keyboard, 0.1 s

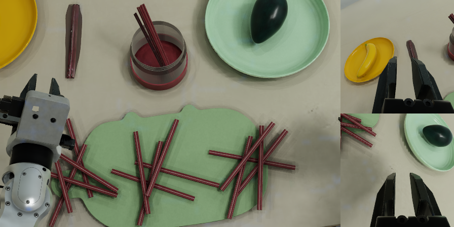R 235 757 289, -66 54 52, 25 -49 83, 18. L -176 687 306, 0 22 97, 92 39 -9, 20. Camera 833, -2 93 36, 100 2 0

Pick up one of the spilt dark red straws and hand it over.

R> a9 k1 q5 l6 x1 L> d13 f1 s1 i1 e3 j7 x1
